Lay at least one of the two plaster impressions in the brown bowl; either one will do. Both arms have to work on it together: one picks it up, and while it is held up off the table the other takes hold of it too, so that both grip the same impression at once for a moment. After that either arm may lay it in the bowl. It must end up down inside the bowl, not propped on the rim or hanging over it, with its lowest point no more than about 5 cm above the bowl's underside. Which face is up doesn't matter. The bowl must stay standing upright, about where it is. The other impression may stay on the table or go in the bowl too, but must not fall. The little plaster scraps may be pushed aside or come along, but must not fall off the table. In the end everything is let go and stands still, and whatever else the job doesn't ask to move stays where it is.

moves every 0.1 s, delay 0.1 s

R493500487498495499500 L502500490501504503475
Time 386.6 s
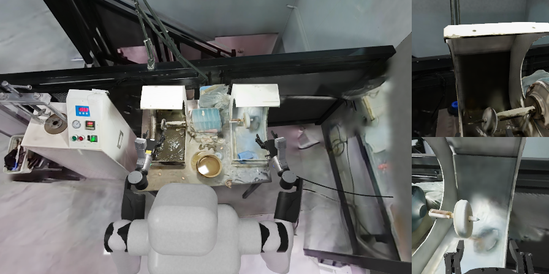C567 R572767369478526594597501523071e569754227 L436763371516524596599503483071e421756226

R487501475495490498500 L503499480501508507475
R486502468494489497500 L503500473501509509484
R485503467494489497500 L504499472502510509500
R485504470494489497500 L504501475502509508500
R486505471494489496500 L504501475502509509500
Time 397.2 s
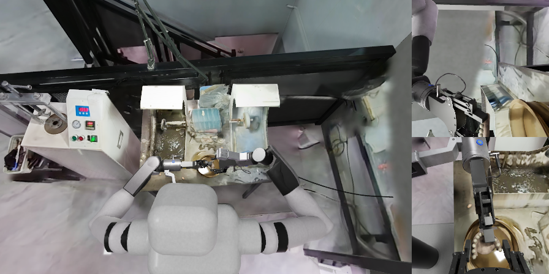C567 R505771329424565506507500600049e602732260 L505770330598517507483599502015e394748263

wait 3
L498501500500500500531
L497501500500500500531
L485497499500500500525
L474494497500500499506
R496505502499500496490 L467493496e472477495
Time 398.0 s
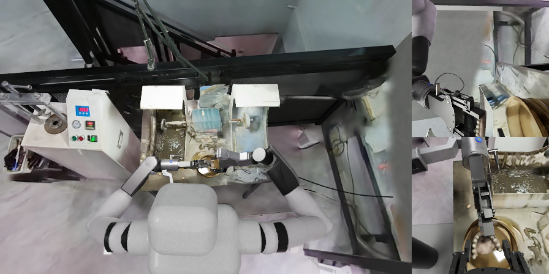C567 R505771330424565506508499600049e602733262 L499770330598517508483598502045e391745262

R492509505499500493490 L466493495e471474496
R490504504500499495490 L475496497
R488513506500499492490e491503520 L484496498
R486524508499500489490e486505527 L487496497
R485520507499500491490 L489496497e489487500
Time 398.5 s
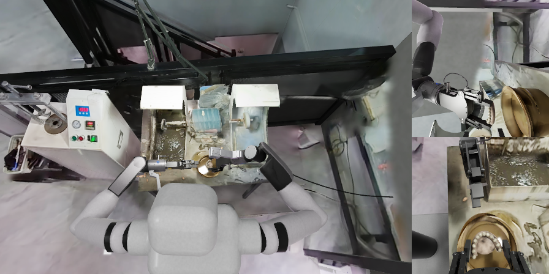C567 R502777333434575506508500600049e599734268 L487768329598517508483598502045e382738260

R490517505500499495490 L494497498e490488503
R493517503500499497490 L497498499
R496517501 L499497499
R496514500500500498490 L500498499
R497512500 L500497499
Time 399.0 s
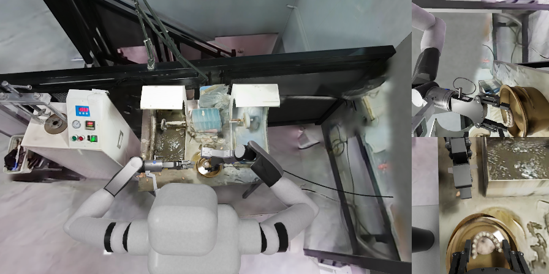C567 R499786335441580506508499600049e594737274 L484768329598517508482598502045e379734261

R497506498 L501498499e496494503
R499505499 L501498499e496493504
R499507499 L501498499
R499509499499500499490 L502497500
R498509498 L502498500
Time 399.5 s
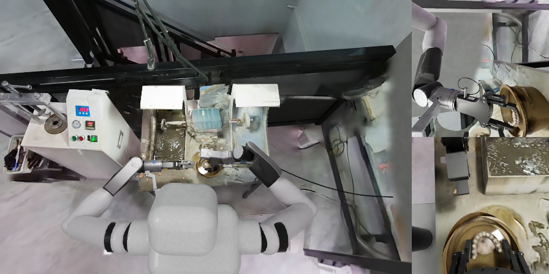C567 R498790335442581506508499600049e593738274 L484767329598517508483598502045e378732262

R498508499
R499505499
R499503498 Le497495502
R499501498 Le497496502
R499501498
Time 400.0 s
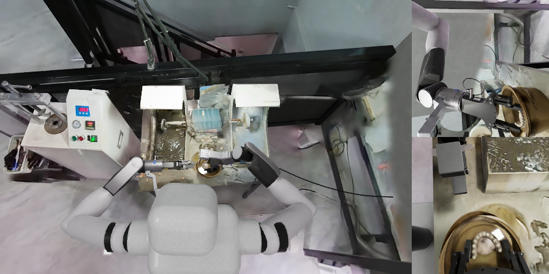C567 R498792335442581506508499600049e593739274 L484767329598517507483599502045e378732262

hold
hold
hold
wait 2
R500500500500500500514
R500500500500500500510
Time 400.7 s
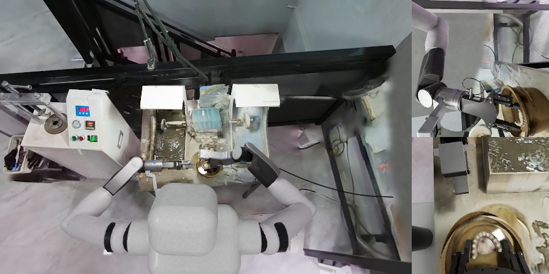C567 R498792335442581505508499600049e593739274 L484767329598517507483599502045e377732263

R500500500500500500507
hold
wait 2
R500498500
R500496500
R504485500
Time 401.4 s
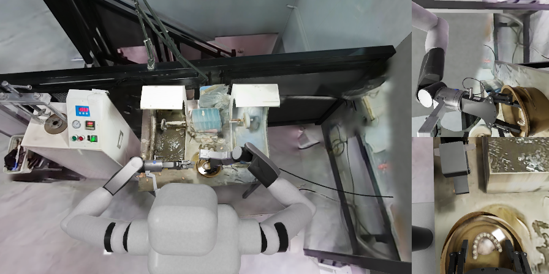C567 R498792335442581505508500600057e594738274 L484767329598517508483599502045e377732263

R509474501
R516464503
R519459502
R519462503
R516468503
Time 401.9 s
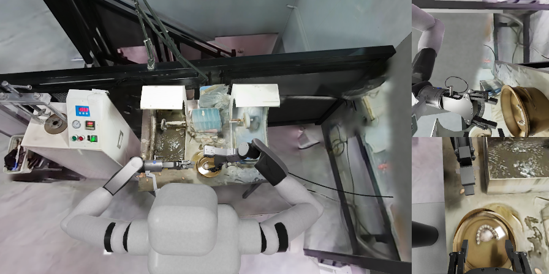C567 R504776334442581504508500600057e598732274 L484767329598517508483599502045e377732263

R509482502e510485502
R504493502e506490503
R502499501
hold
hold
